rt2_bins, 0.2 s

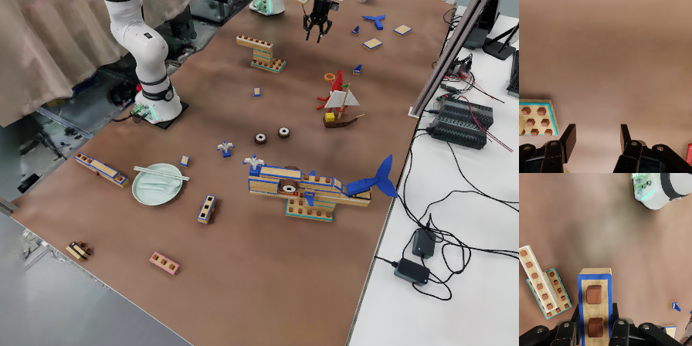R 160 97 388, 10 33 -94, 27 90 35, 32. L 423 121 134, 0 -38 -92, 100 4 -2, 52. Camera 838 -1160 901, -28 50 -82, 88 48 -1

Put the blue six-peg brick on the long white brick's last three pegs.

0 150 107 64 100 131 152 254 128 128 128 128 128 128 105
